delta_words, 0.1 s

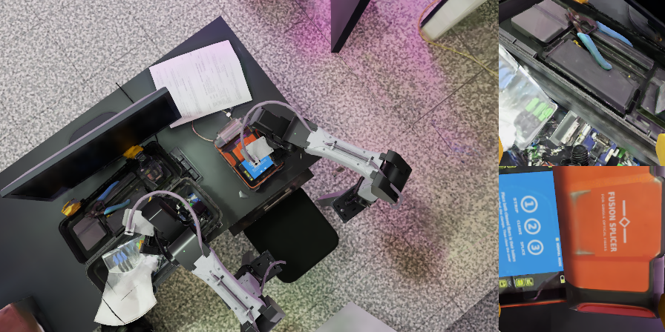R 43 1285 213, -34 94 3, -57 -23 79, 94. L -268 1170 -24, -63 77 10, 19 2 98, 93. Camera 1429, 0 99 11, 100 0 0

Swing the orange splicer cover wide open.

R right 11 up 9 near 18 tipnear 1 tipright 1 L right 4 away 2 tipaway 1 cw 1 tipright 1 open 1
